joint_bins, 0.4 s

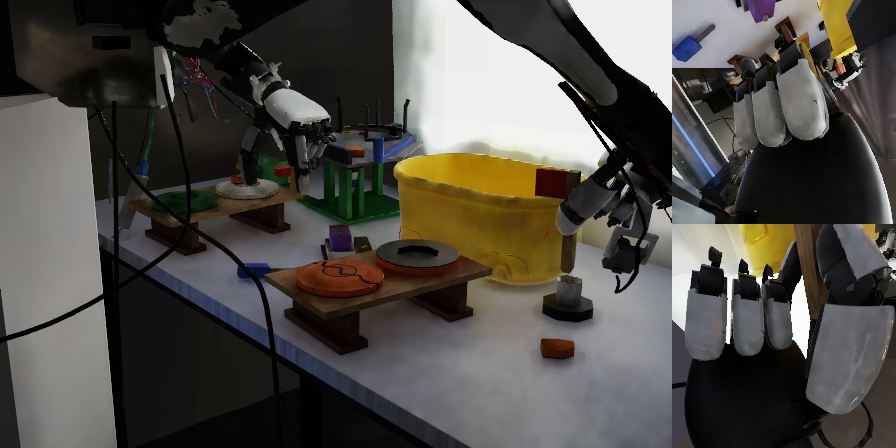R joints -63 -56 101 -27 63 21, 450 -302 127, -27 85 -44, -95 -30 1, 13, tips 34 93 72, 35 55 77, 22 77 10, 38 76 -3, 52 74 -17. L joints 39 -51 69 79 -60 -2, 316 151 105, -63 -18 -76, 21 -98 5, 94, tips 27 -128 76, 27 -8 81, 21 -71 12, 36 -70 -1, 51 -70 -13. Camera -400 -886 438, 60 74 -30, 78 -63 0

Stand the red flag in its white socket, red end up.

128 127 129 130 125 130 0 128 128 128 128 128 128 128 128 128 128 128 128 128 128 128 128 128 128 128 128 128 255 128 128 128 128 128 128 128 128 128 128 128 128 128 128 128
